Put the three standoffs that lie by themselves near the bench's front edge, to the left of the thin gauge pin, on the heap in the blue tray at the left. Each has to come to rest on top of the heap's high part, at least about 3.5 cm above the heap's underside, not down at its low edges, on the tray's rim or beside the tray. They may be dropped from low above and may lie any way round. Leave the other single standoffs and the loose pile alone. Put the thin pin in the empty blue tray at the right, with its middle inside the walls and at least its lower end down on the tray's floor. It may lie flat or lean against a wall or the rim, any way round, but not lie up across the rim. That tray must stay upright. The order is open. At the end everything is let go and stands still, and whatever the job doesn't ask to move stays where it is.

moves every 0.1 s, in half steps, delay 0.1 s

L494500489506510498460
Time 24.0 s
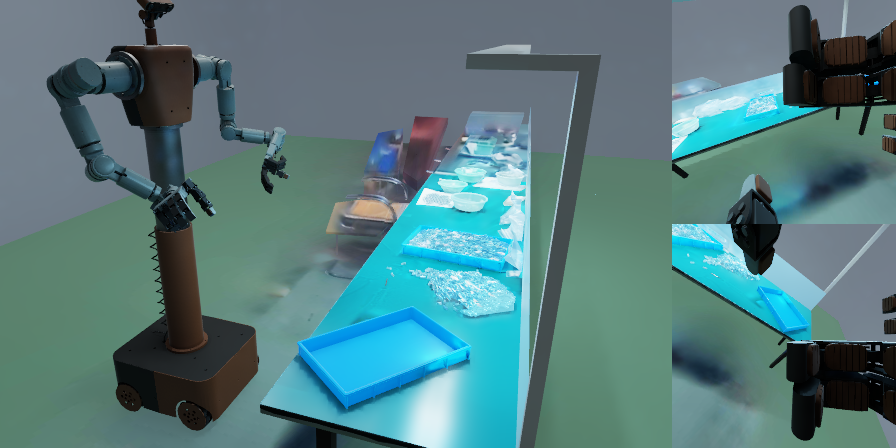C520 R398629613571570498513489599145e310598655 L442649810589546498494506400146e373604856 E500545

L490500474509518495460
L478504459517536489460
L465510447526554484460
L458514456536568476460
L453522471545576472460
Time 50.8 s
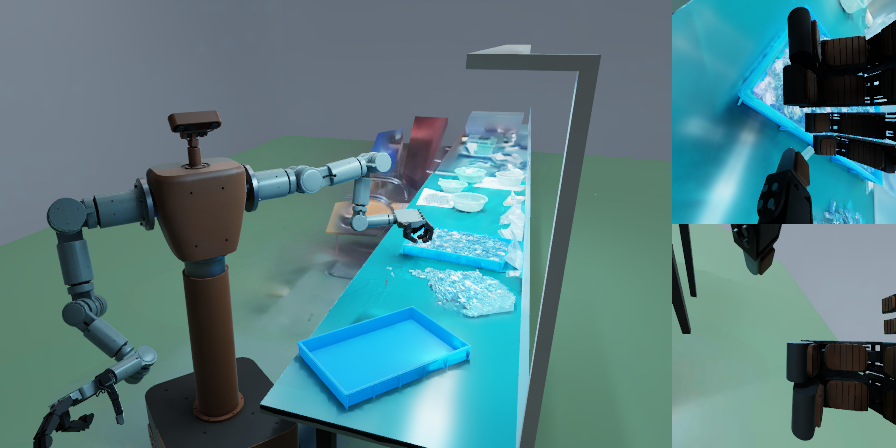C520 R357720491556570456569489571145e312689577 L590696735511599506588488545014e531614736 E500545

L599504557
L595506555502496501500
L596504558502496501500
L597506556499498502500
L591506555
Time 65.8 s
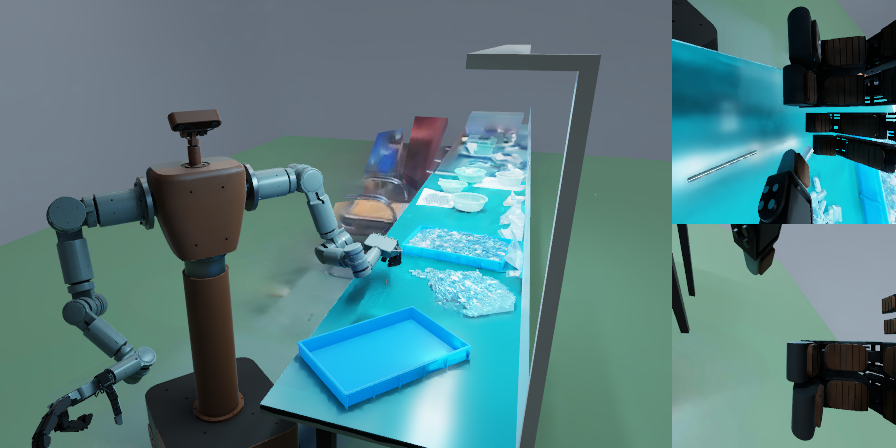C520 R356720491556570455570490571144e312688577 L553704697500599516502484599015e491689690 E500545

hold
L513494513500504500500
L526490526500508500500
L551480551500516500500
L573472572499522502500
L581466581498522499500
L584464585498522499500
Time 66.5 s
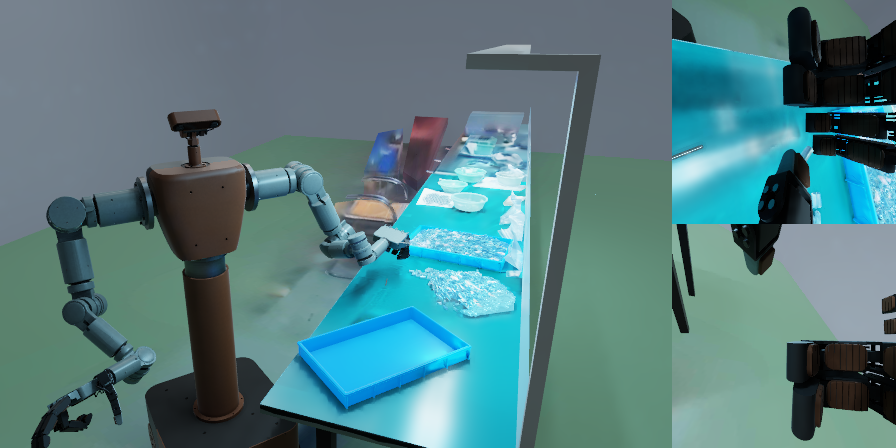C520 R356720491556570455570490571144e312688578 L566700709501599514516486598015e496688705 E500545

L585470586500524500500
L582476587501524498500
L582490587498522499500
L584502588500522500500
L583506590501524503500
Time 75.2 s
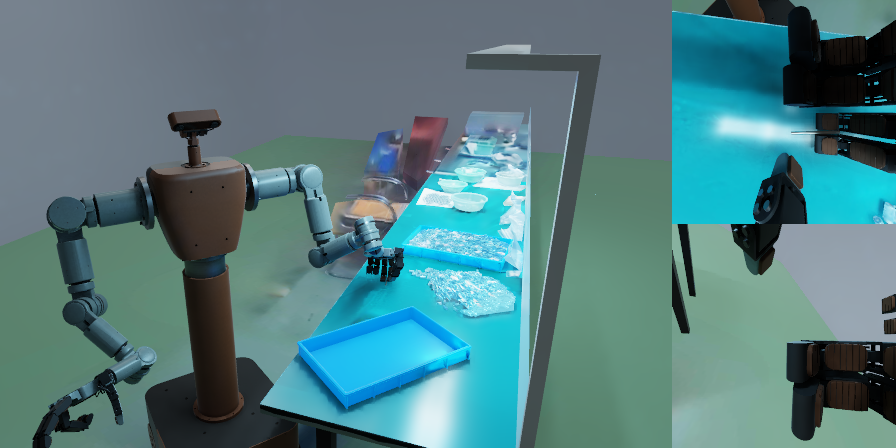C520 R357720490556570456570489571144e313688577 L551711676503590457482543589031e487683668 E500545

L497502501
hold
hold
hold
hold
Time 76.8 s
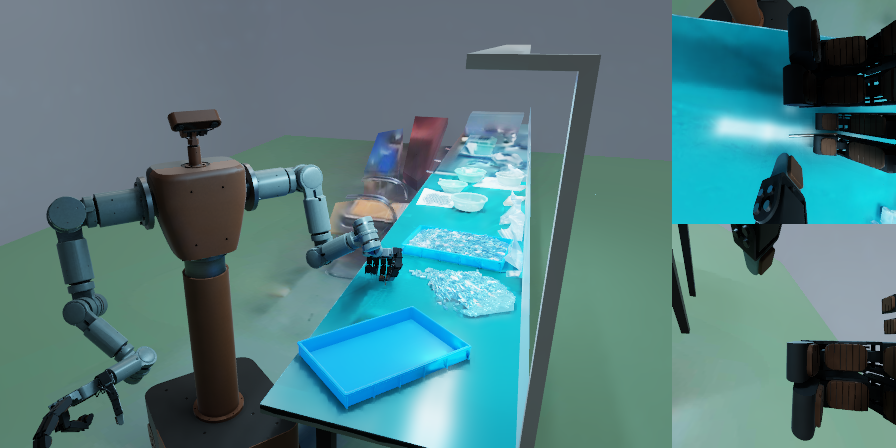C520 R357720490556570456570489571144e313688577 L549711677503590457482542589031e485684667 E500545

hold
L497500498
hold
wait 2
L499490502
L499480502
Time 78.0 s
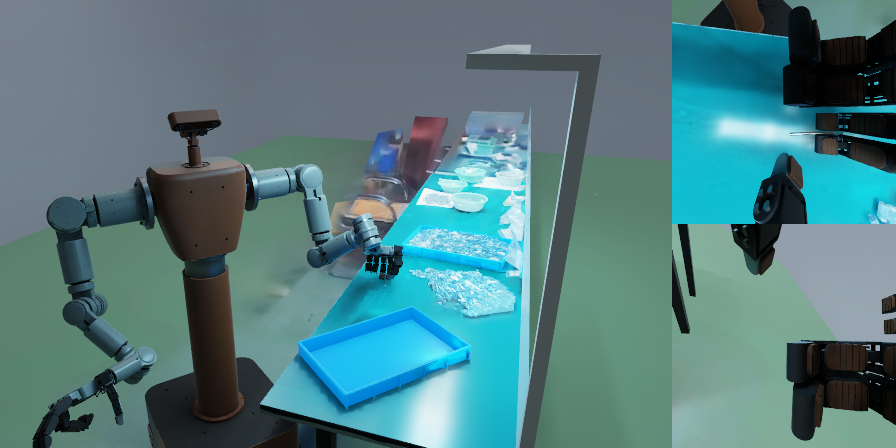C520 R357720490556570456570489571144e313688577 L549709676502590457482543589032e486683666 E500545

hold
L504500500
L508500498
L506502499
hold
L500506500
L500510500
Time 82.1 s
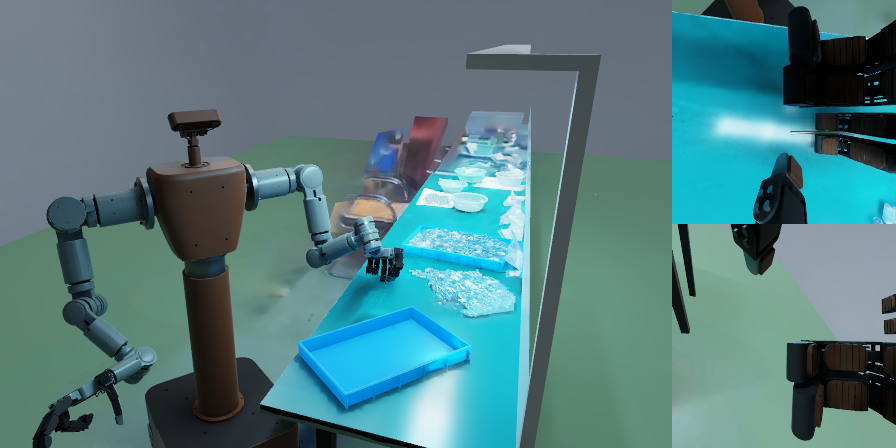C520 R357720490556570456570489571144e313688577 L550711676503590457482543589031e485683666 E500545

L500510507500500500492
L497514508499500502492
L500500500500500500492
L500500500500500500492
L498500492498500499495
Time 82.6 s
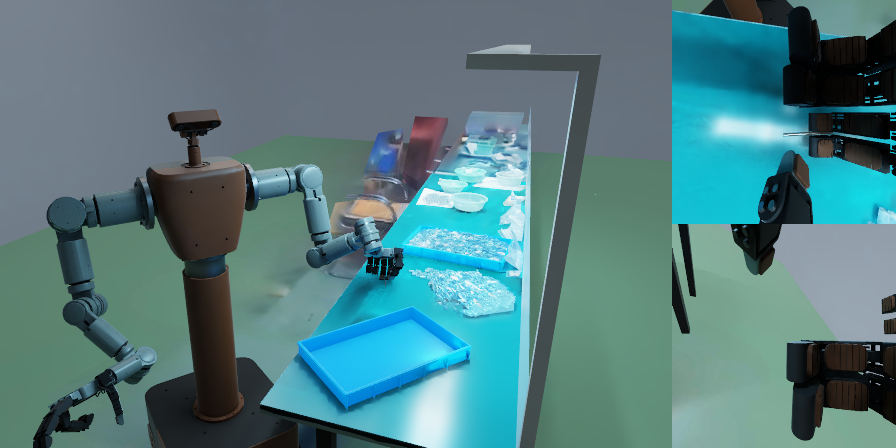C520 R357720490556570456569489571144e313688577 L550712678503591458482542589013e485684667 E500545

L497496493
L504484498
L507472500
L516470501497500501500
L522472502
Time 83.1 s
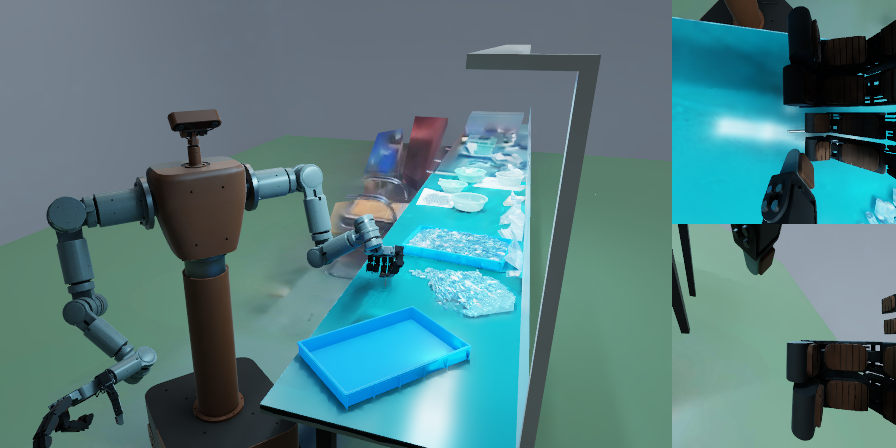C520 R357720490556570456570489571144e313688577 L551709677502590457482542589006e486682665 E500545

L515484502
L504496500
hold
hold
L486510496500500500528
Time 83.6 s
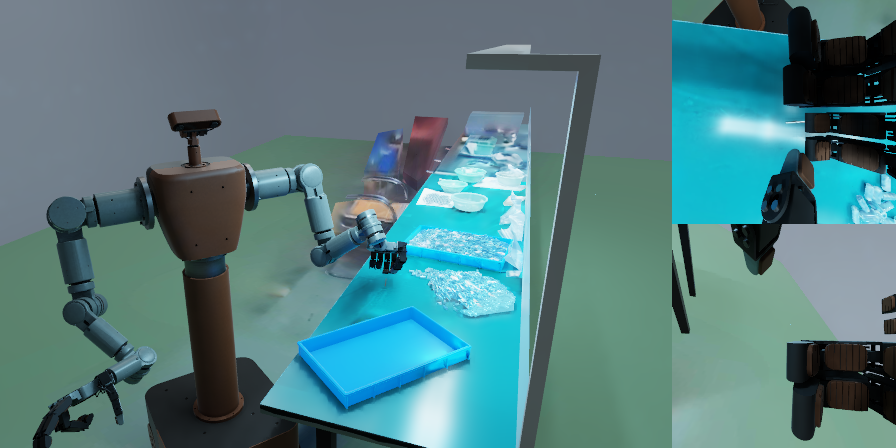C520 R357720490556570456570489571144e313688577 L553706677502590456482543588006e488681665 E500545

L473520490500500500528
L481524493500500500512
L492522497
L496510500
hold
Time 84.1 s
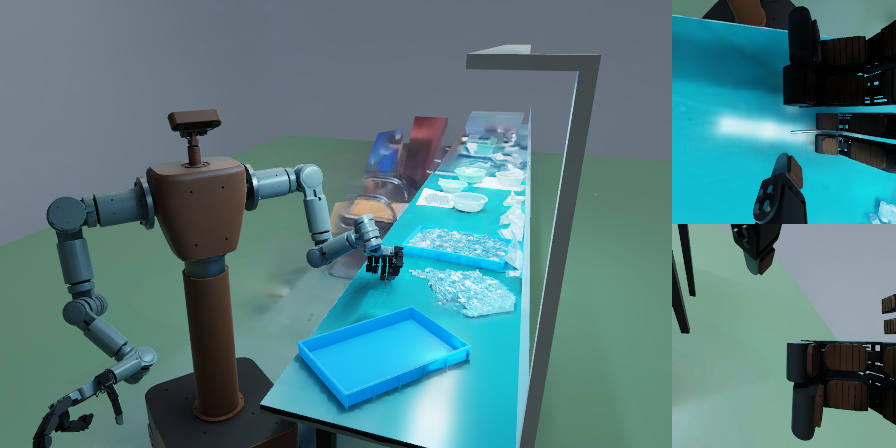C520 R357720490556570456570489571144e313688577 L550710676503590456481544588032e485683665 E500545

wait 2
L500504500
L502506501
L500506500
L500506500
hold
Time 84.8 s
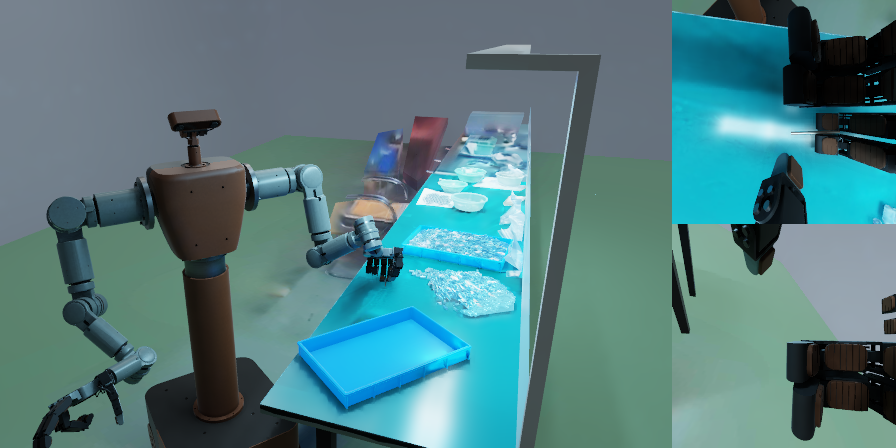C520 R357720490556570456570489571144e313688577 L550711676504590456482544588032e485683666 E500545

hold
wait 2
L501504503500500500495
L501506506500500500495
L500508507501500503492
L498510506501500503492
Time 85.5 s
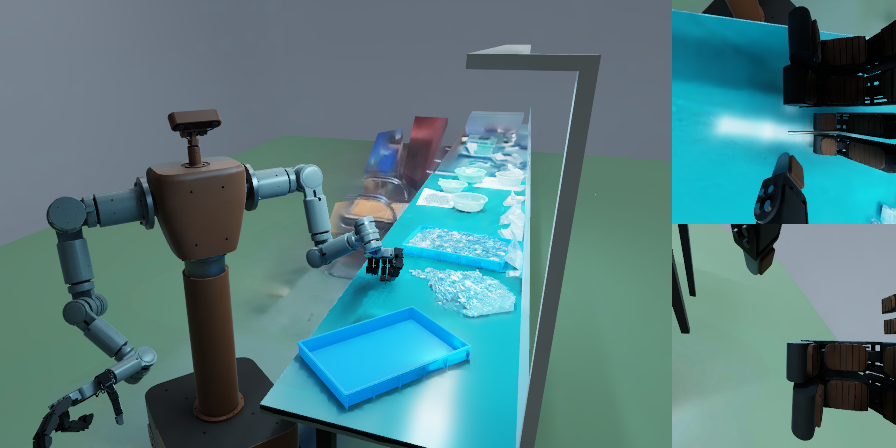C520 R357720490556570456570489571144e313688577 L550712677503590457482543588026e485683666 E500545

L498506506500500500492
L500504504500500500492
L498506503499500502495
L500502504
L504484500
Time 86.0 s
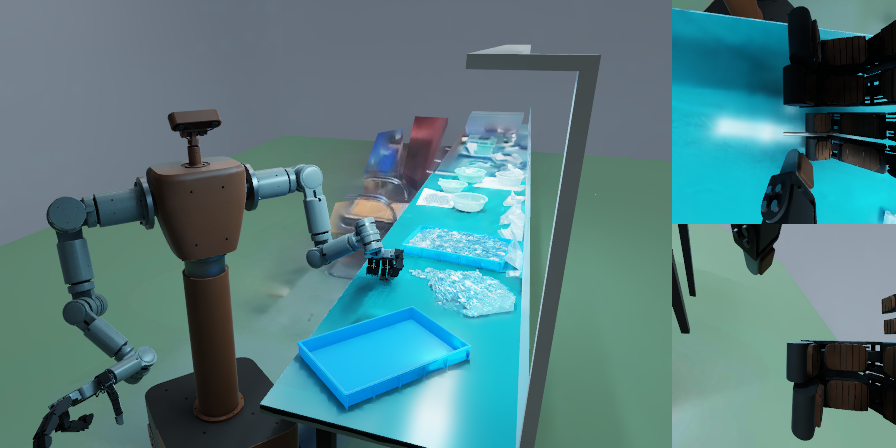C520 R357720490556570456570489571144e313688577 L550713678502590457482543589007e485684667 E500545

L507466500
L517462496
L522462495
L514478497
L506494499
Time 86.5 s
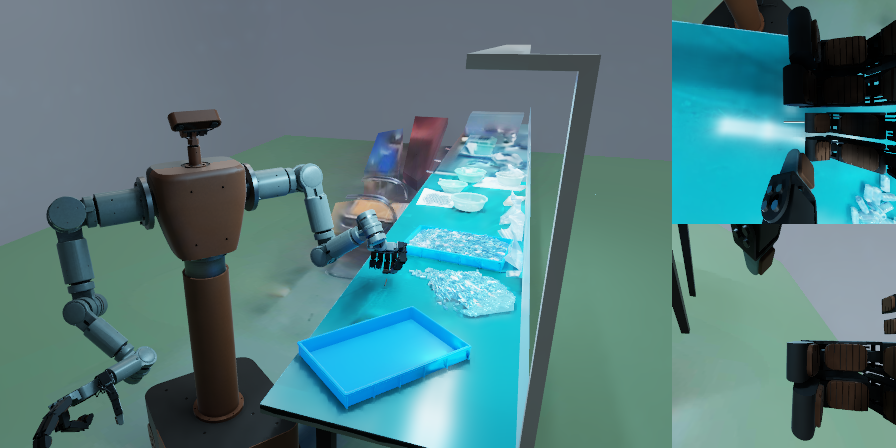C520 R357720490556570456570489571144e313688577 L553706677502590457482543588006e489681665 E500545

hold
hold
hold
L492506495500500500528
L485512490500500500528
L480518490500500500511
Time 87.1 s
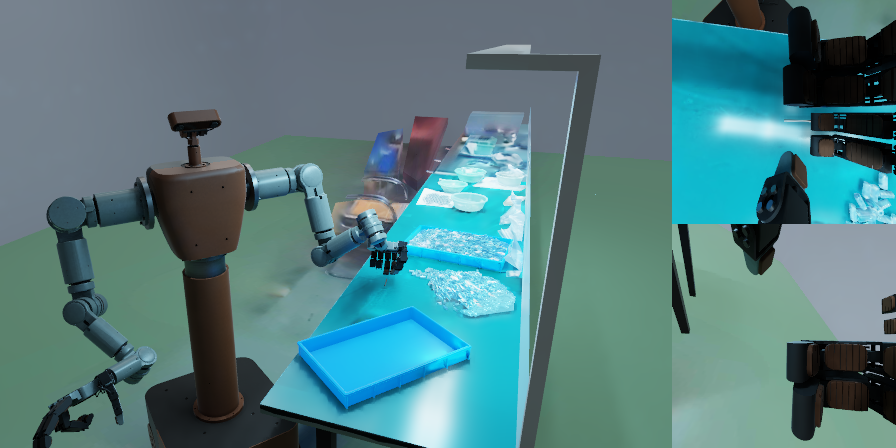C520 R357720490556570456570489571144e313688577 L553706677503590457481543588026e489681664 E500545

L480520490
L488516493
L497514498
L500508500
hold
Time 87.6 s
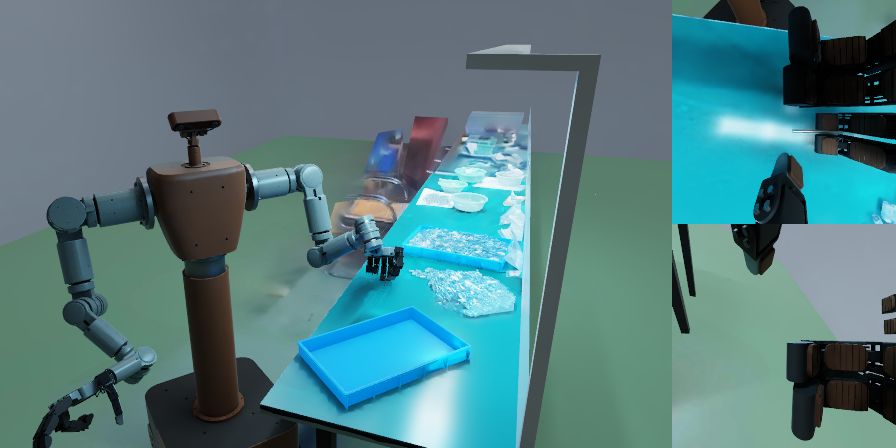C520 R357720490556570456570489571144e313688577 L550710675503590457481543588032e485682665 E500545

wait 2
L502500501
L503502502
L502506501
L501510503
L501506503
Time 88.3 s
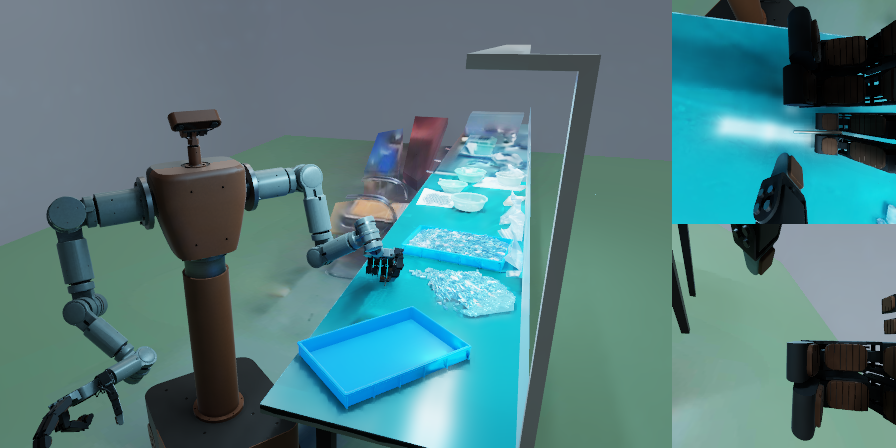C520 R357720490556570456570489571144e313688577 L550711675503590457481543588031e485682665 E500545

hold
hold
hold
L501502503500500500495
L501506506500500500495
L502508508500500500492
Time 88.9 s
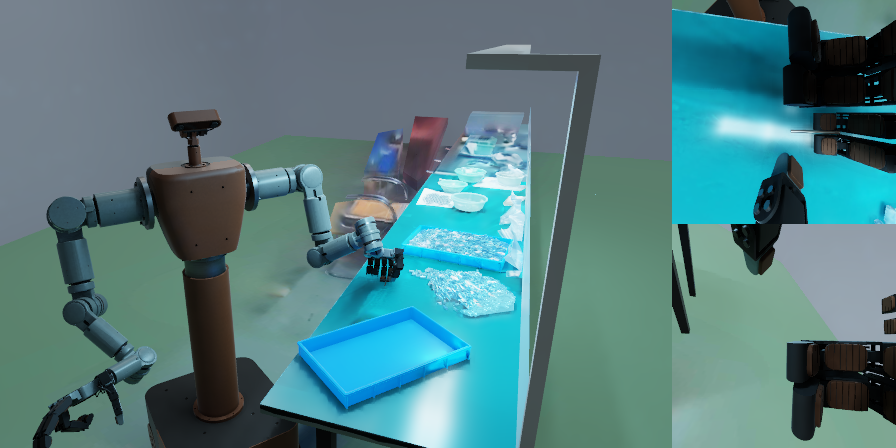C520 R357720490556570456570489571144e313688577 L550712676503590457481543589028e485683666 E500545

L500508507499500502492
L500506507500500500492
L498510511499500502492
L498502506
L497504505
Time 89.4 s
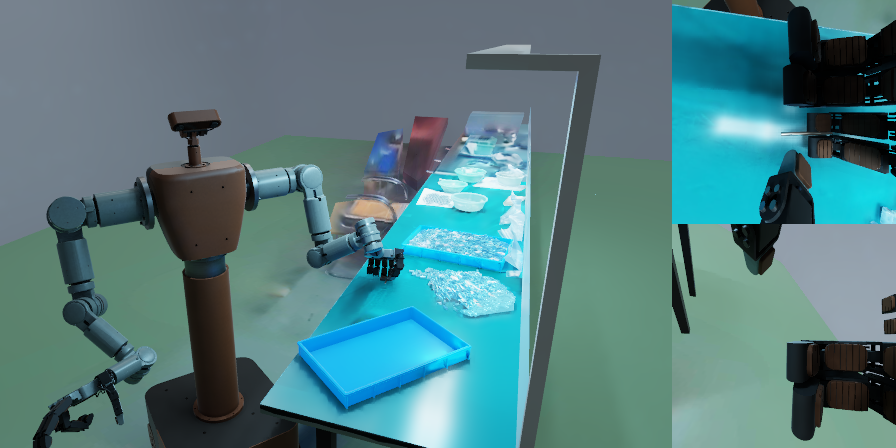C520 R357720490556570456570489571144e313688577 L551713678503590457482543589011e485684667 E500545

hold
hold
hold
L500484500500508500500
L500468500500516500500
L498458477498524499500
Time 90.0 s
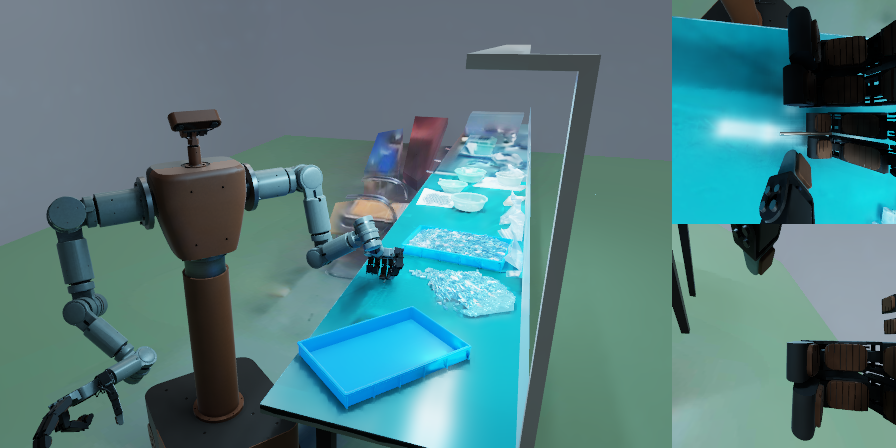C520 R357720490556570456570489571144e313688577 L550711678500590456485543589010e484684667 E500545

L494450454498532499500
L490450425500542500500
L489452401499550497500
L488460391499552497500
L485468389500552500500
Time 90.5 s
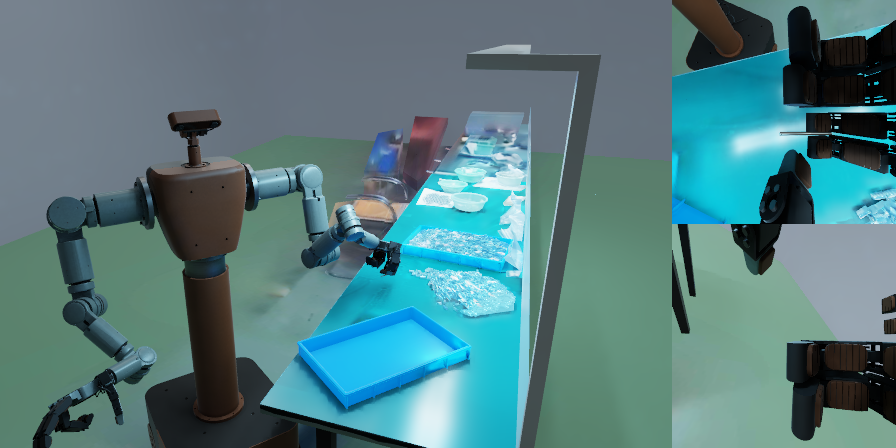C520 R357720490556570456570489571144e313688577 L548699660484590460519543588010e480683665 E500545

L483476388500550500500
L486484387498546499500
L486492387497546501500e505488489
L484498386500546500500e511490490
L486498387501548498500
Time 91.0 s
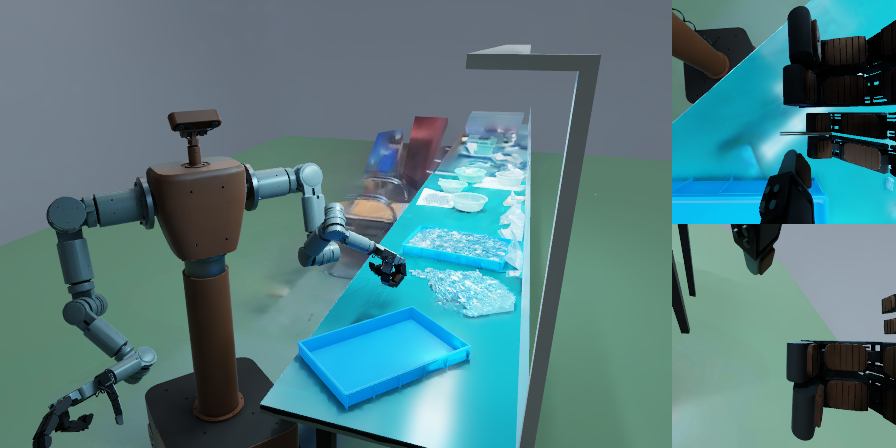C520 R357720490556570456570489571144e313688577 L544695628467590471557544569010e477679660 E500545

L485498389500548500500
L485498389500548500500
L485498389500548500500
L486500387500548500500
L486500387500548500500
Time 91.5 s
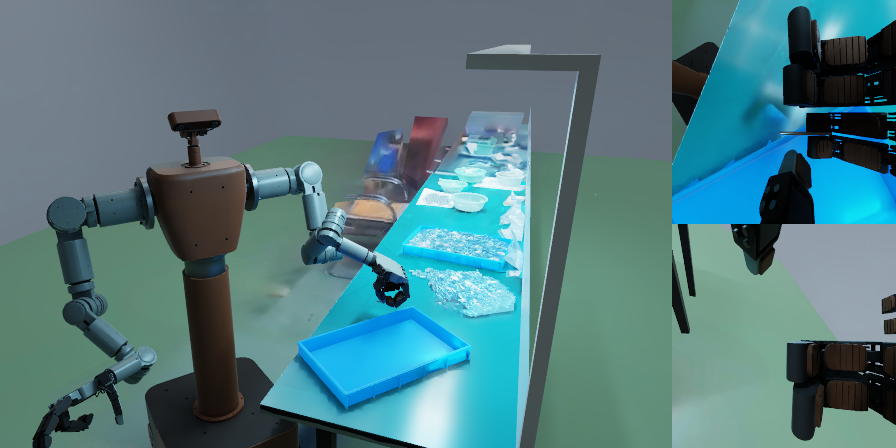C520 R357720490556570456570489571144e313688577 L540694597458590489583543536010e480676656 E500545

L490514411500540500500e532486494
L493532432500532500500e531494503
L497542456500516500500
L497552472
L498546485
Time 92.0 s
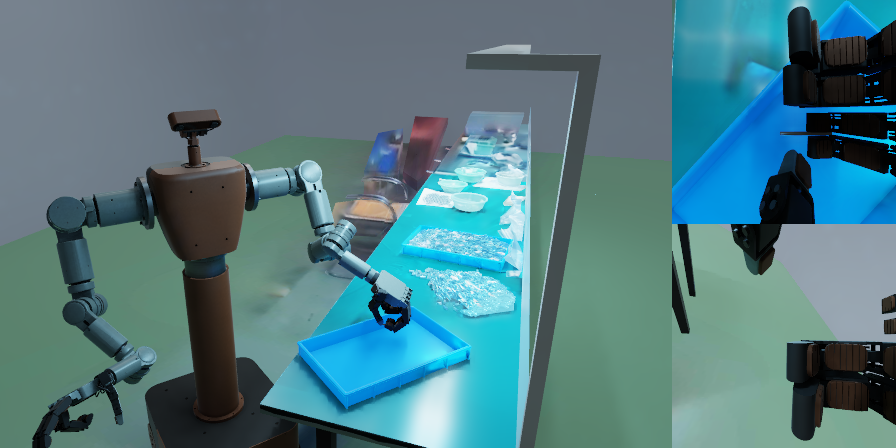C520 R356720490556570456570489571144e312688577 L537702577456590501589544511010e485673655 E500545

L498538492
L499520497
L500504500
hold
hold
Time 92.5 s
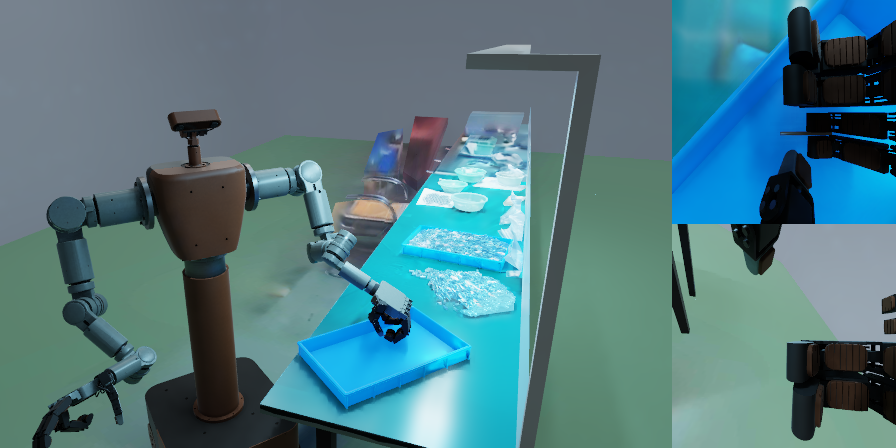C520 R356720490556570456570489571144e312688577 L537708575456590502589544511010e485673655 E500545

L500500500500500500540
L500500500500500500540
L500500500500500500516
hold
hold
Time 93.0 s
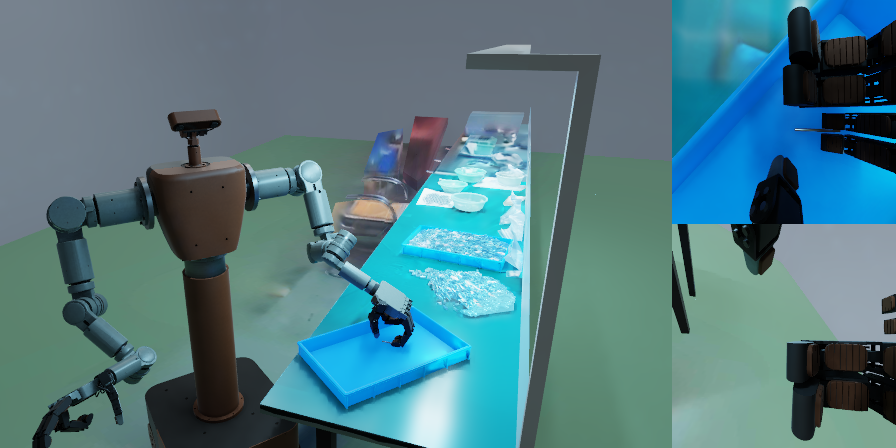C520 R356720490556570456570489571144e312688577 L537708575456590502589544511047e485673654 E500545

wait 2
L500480500
L500460500
L501426498
L499400497
L500418496
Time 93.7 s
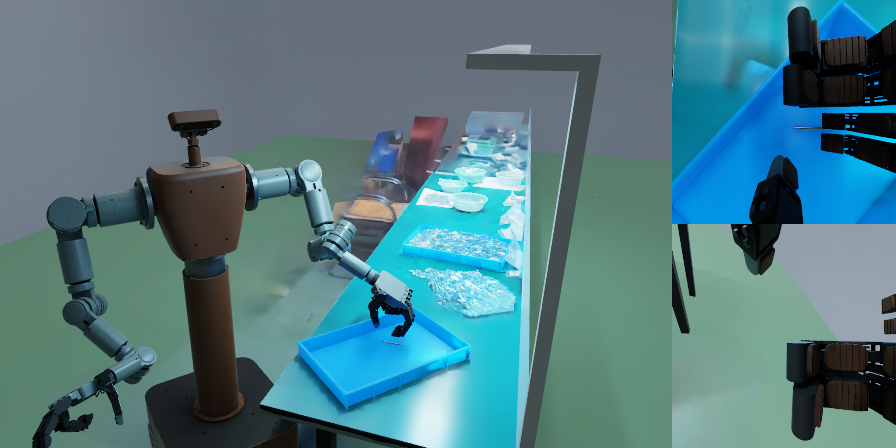C520 R356720490556570456570489571144e312688577 L537697576457590503590543511047e486671652 E500545

L500444496
L501474498
L501494498e511496502
hold
hold
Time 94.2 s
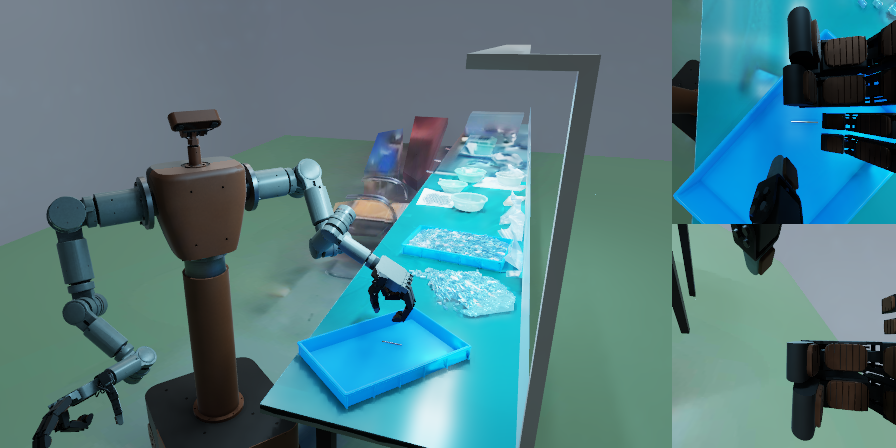C520 R356720490556570456570489571144e312688577 L537687575456590502589543510047e487667649 E500545

hold
hold
hold
hold
hold
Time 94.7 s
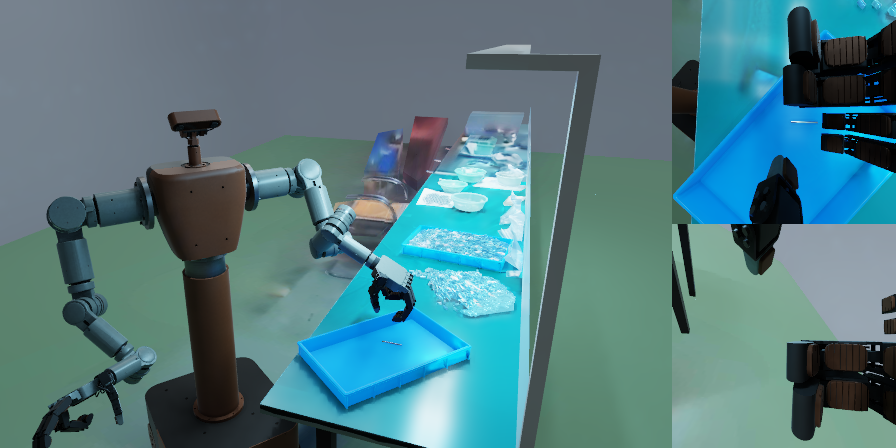C520 R356720490556570456570489571144e312688577 L537687575456590502590543510047e488667649 E500545

hold
hold
hold
hold
hold
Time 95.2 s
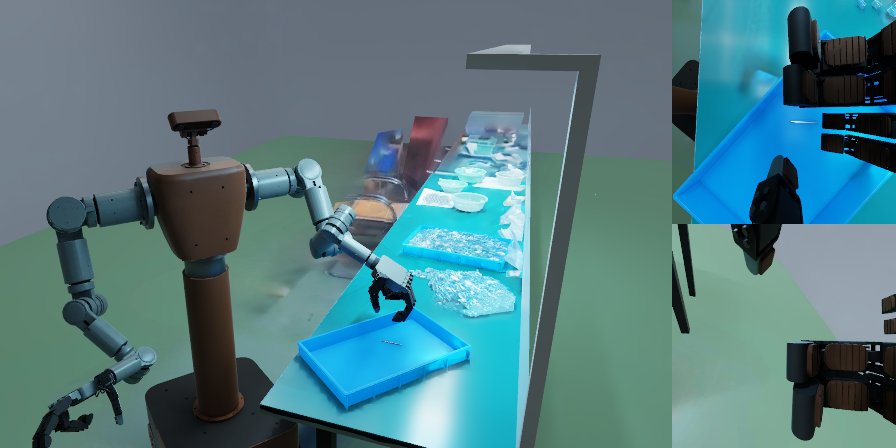C520 R356720490556570456570489571144e312688577 L537687575456590502590543510047e488667649 E500545

hold
hold
hold
hold
hold
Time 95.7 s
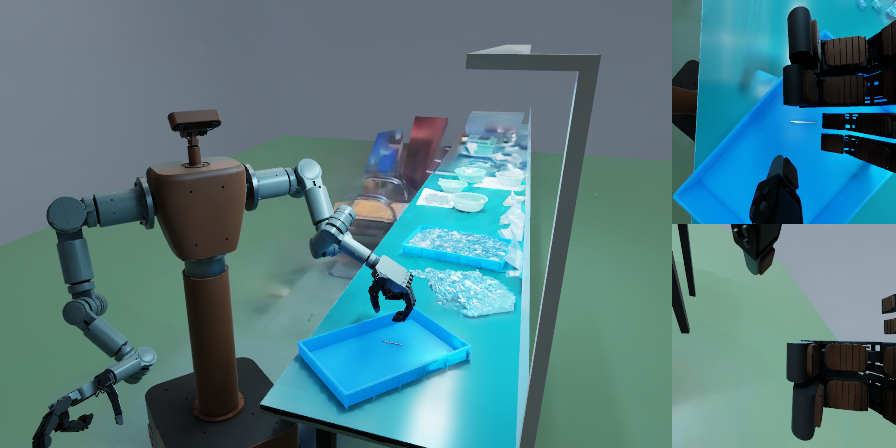C520 R356720490556570456570489571144e312688577 L537687575456590502590543510047e488667649 E500545

done
